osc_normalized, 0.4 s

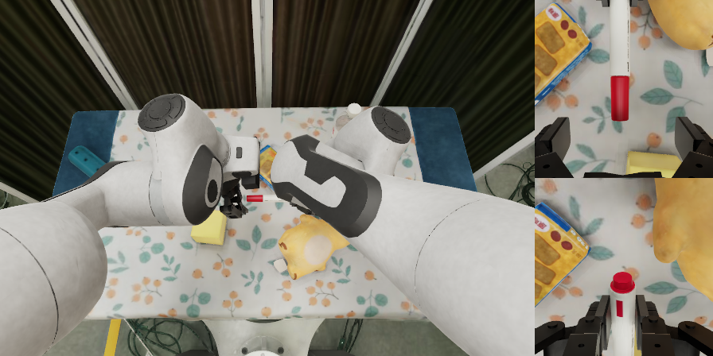R 448 -87 145, 0 36 -93, -100 0 0, 17. L 446 32 176, 0 -25 -97, -100 0 0, 72. Camera 191 -33 868, 39 2 -92, 0 -100 -2

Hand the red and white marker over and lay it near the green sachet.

[0.082, -0.336, -0.102, 0.000, 0.000, 0.000, 1.00, -0.056, 0.135, -0.069, 0.082, 0.003, -0.048, -1.00]
